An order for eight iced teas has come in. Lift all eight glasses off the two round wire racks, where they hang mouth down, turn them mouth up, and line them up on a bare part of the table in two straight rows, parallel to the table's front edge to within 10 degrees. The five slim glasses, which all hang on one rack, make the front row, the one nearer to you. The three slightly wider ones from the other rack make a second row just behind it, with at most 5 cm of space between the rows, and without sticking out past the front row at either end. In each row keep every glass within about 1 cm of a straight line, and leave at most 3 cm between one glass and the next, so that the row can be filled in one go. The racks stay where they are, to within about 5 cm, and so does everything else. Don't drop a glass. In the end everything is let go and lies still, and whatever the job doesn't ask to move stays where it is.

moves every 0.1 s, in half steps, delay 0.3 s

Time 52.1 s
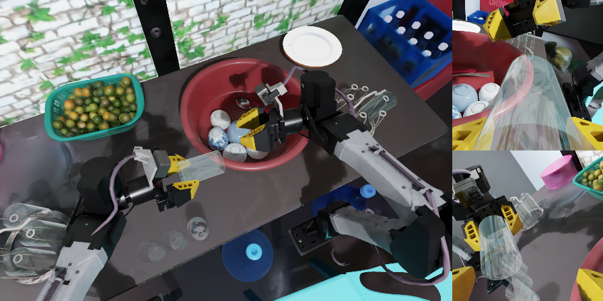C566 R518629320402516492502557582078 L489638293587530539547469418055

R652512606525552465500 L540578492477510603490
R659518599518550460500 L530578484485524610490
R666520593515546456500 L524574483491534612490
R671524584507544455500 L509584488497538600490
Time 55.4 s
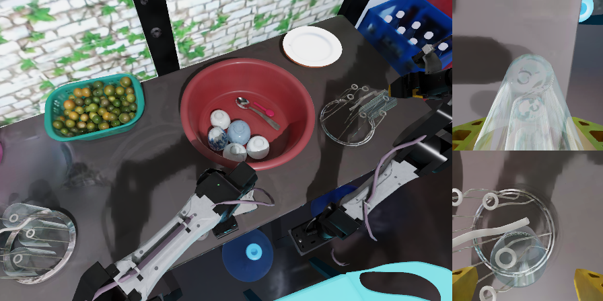C566 R636655364474589537596522514074 L501679275498600498542499409055

R499496502
R499496502
R499496502
hold
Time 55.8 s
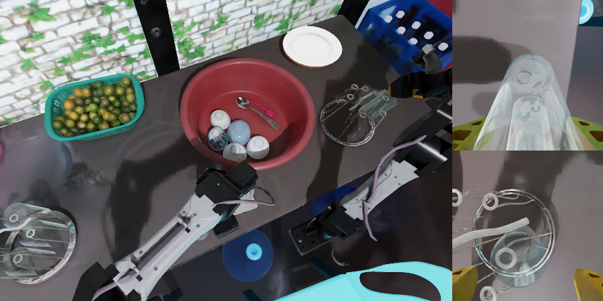C566 R636655364474589538596523514074 L501678276499600499542500409055

hold
R494502500 L498508499
R486508499498498499500 L498516499
R475536497490498505500 L494530498
R472554495486498508500 L491542496
R480554492484500507500 L485548490
R485546490485502505500 L484544487496500505490
R495530490489502502500 L487532490
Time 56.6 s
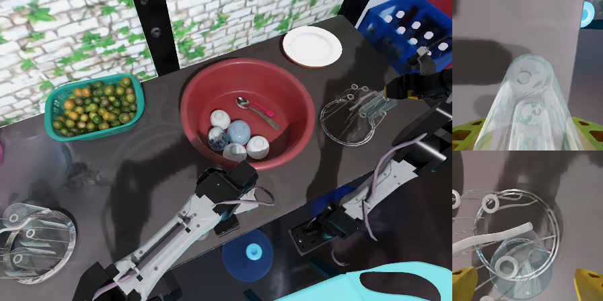C566 R633660366471589535596525515074 L502680277501600501542501409055

R498524489491502501500 L489524489
R502518490492502499500 L489520489
R502516490492500499500 L491518490
R504514491494500500500 L491516490
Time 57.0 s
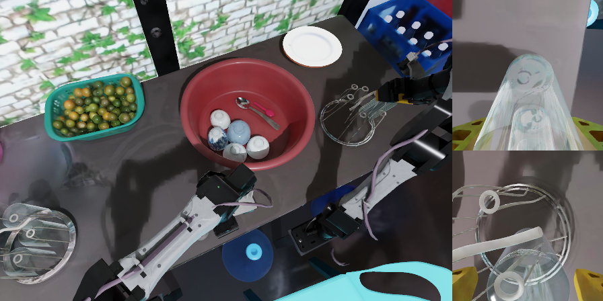C566 R631664365469589532595529513074 L501683276500600500542500409055

R504514491494500498500 L490516492
R504512491494500500500 L492512493
R503510493 L495506496
R501504496 L496502499
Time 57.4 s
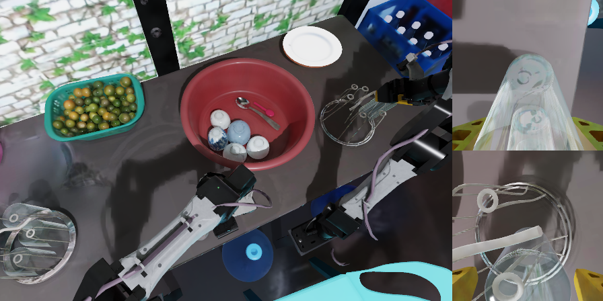C566 R631665365468590531595529513074 L501684275499600499542500409055

L496502499
L496502499
L496502499
hold
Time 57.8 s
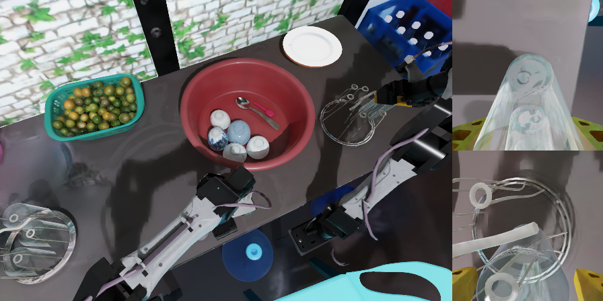C566 R631666364469590529595529512074 L501685275499600499542500409055

hold
hold
hold
hold
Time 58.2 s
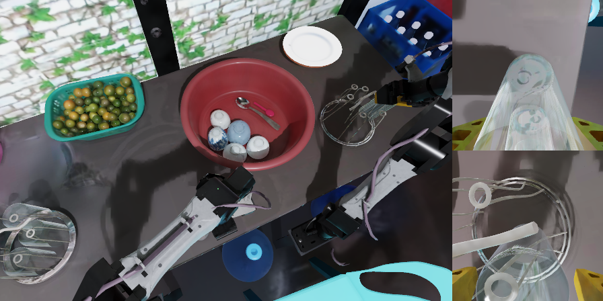C566 R631666364469590529595529512074 L501685275499600499542500409054

hold
R502500501501500498473 L498502499499500502514
R502500501501500498473 L498502499499500502514
R500498500500500500487 L500500500500500500510
R500500500500500500495 L506496502
R502498501501500498495 L506496502
R502500501501500498495 L506496502
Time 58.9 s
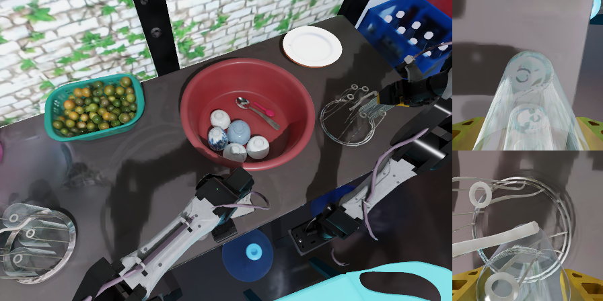C566 R631666364469590529595529512052 L500686275498600499542499409067

R502492501503500499505 L507490505
R506484502 L509482505
R511458500506500496500 L510452508504500495500
R518432503511500494500 L513422511507500492500
R521382495525500486500 L515408512509500493500
R524346488536500480500 L514404514510500491500
R517342472544500476500 L513426511510500491500
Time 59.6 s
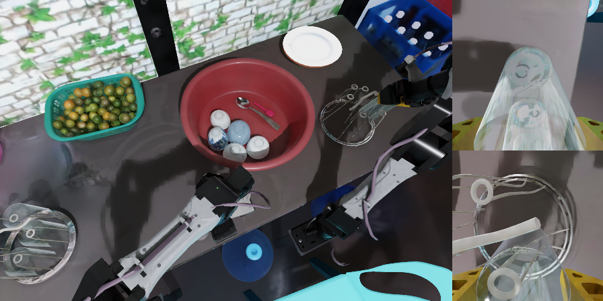C566 R631663364469591528595529511052 L499682274497600497542499409067

R506336464553498474500 L511450511510500491500
R466354461553498480500 L502460511509492482526
R432380465551498490500 L496458516510486474526
R381416475543498510500 L490436531517472445513
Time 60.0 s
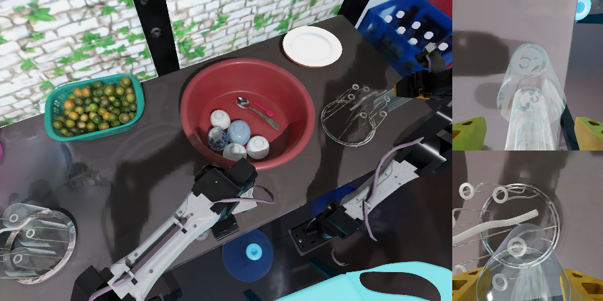C566 R636646360477589539597519512052 L500674275498600498542499409067

R349440486538500528500 L488422536522462423500
R318448489535498544500 L482398540527460399500
R305448484533498554500 L481384538530464385500
R300446473529496563500 L475380527533480382500
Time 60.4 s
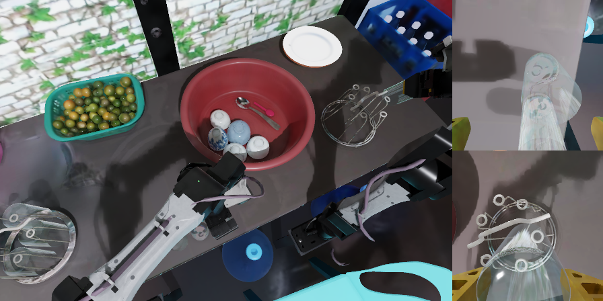C566 R625635354481580557598513515052 L497668283519598511553500415092

R299448465524494570500 L473382515535494387500
R297452453515490577500 L470390501539514399500
R298456445507484580500 L468394490544526410500
R300460435496478582500 L469418479542536431500
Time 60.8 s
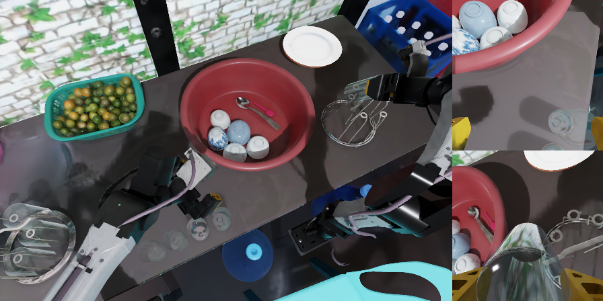C566 R595632352462566565592533520052 L489650296563562547566490426092

R302464425487472583500 L471440469536542447500
R309468412476466583500 L482464463523540468500
R315474402466462581500 L487488467512536481500
R325480393453458576500 L498504471500528489500
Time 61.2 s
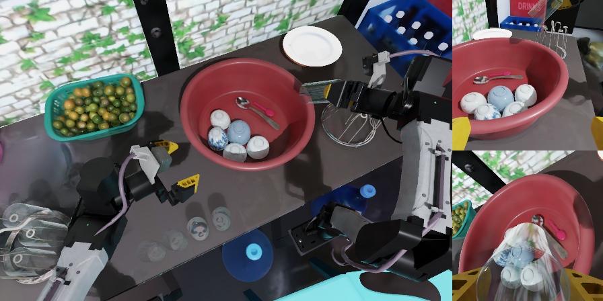C566 R564630345436546562573560532052 L480632301582511556556497417092

R333488388443454570500 L502508477494520493500
R344500388430450559500 L507510481491514496500
R352512391423446549500 L505508487493508497500
R369514395423446537500 L503508493494506498500
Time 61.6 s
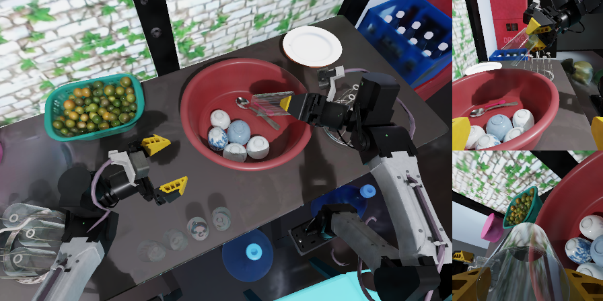C566 R533627332410522538538584540052 L478629299589501546546501411092

R384520401425446527500 L503508493494506498500
R402514415440458517500 L502506494
R413506425453468510500 L501504498
R425494445470484505500 L500504500
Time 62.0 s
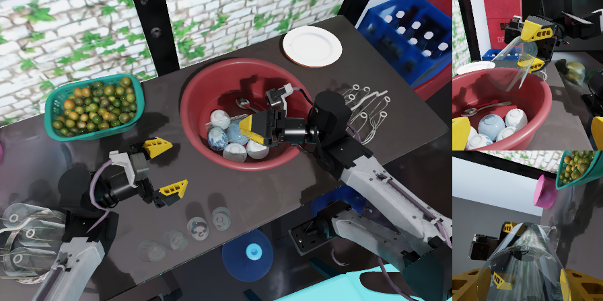C566 R508629315400506502507598519052 L478630298590501544544499410092

R431482462485496505500
R451480483494506504500 L502500501
R467474496500508506500 L504500500
R483462506505510510500
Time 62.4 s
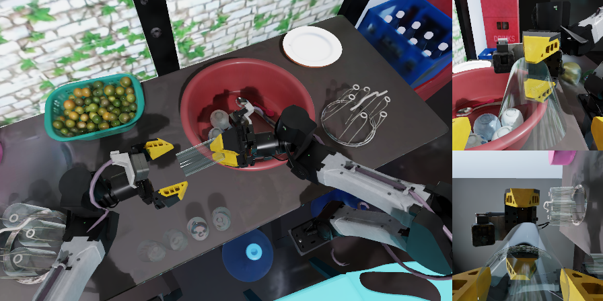C566 R494634303401504483504600499052 L478630297591501542542497409092

R491456507508508512500
R496454505508506512500
R497454503508504512500
R497454501508502512500
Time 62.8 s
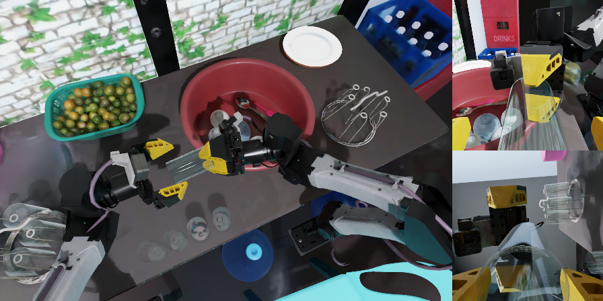C566 R490636302401506485507600495052 L478631297591501542542497409092

R497454501510502513500
R498458499508502512500
R500470500505500508500
R503480499
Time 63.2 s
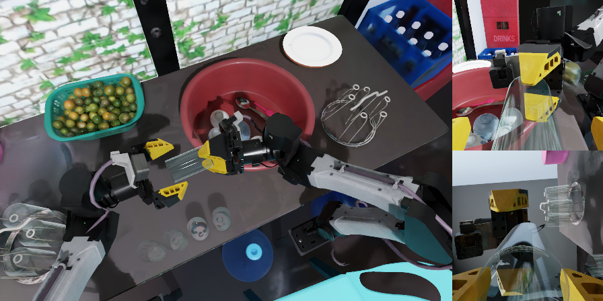C566 R490635302401505487505600496052 L478631297591501542542497409092

R503486499
R503490497
R503492499
R503496499
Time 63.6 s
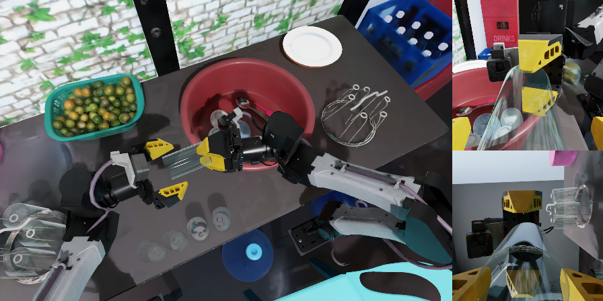C566 R489632302401502487503600498052 L478631297591501542542497409092

hold
hold
hold
L501498498502500501460
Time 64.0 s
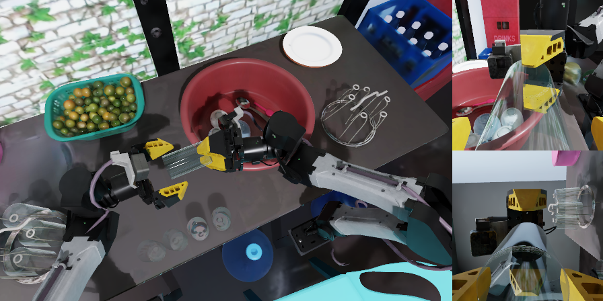C566 R489631302401501487502600498052 L478631297590501543543497410092

L501498498502500501460
L501498498502500501473
L501498498502502501492
L501498496502502501493
L501498496502502501493
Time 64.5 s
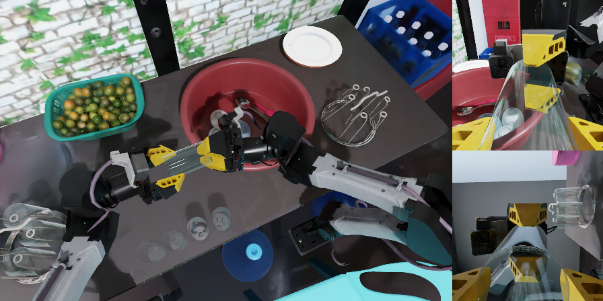C566 R489631302401501487502600498052 L478631297590501543543497410053

L501498498502502501494
R500502500500502500527 L501498498502502501504
R500502500500500500527 L501498498502500501490
R499506502499500497515
R497514503 L500496500500500500504
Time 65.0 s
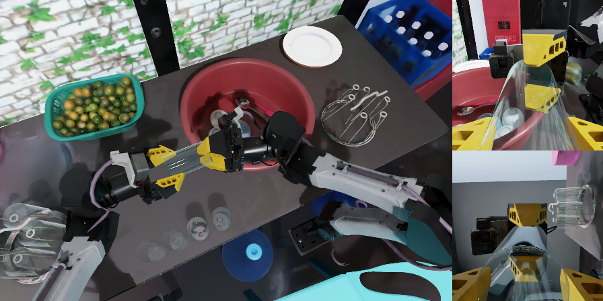C566 R489630302401501487501600499063 L478631297590501543543497410052

R497516501 L500496500
R497516501 L500494500
R516516508 L500494500
R537514515499502497500 L500494500
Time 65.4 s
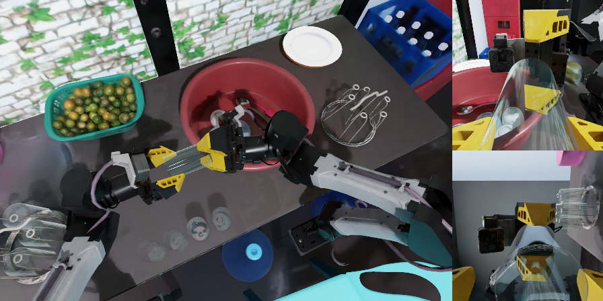C566 R490629302401500487500600500078 L478631297590501543543497410052

R558508527509504499500 L500494500
R573506528517502500500 L500494500
R565496536542504503500 L511486500
R556486539564508506500 L519476501499498502500
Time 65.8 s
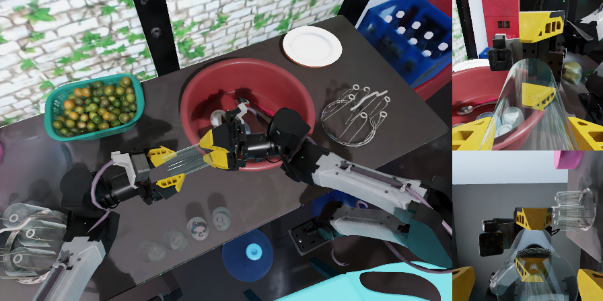C566 R494628306400500490500600500078 L478631297590501543543497410052

R553480544588512504500 L541476505490494509500
R557468552606516505500 L553468512488488515500
R562456554620520502516 L574480520487484534500
R566452551626520497516 L585498525482482547500
